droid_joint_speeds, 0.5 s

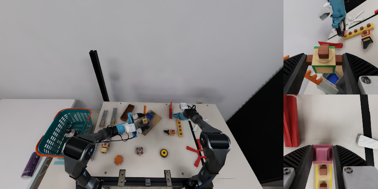R joints -1 106 -70 -5 32 7, 449 -297 43, 45 -4 -89, -7 -100 1, 31. L joints -18 99 -40 57 -59 10, 343 -3 160, 44 -89 -14, -72 -26 -64, 54. Camera -87 36 853, 70 -2 -71, 1 -100 3

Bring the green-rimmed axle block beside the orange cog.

[-0.01, 0.02, 0.05, 0.02, -0.08, -0.04, 1.00, 0.00, 0.00, 0.00, 0.00, 0.00, 0.00, 0.87]
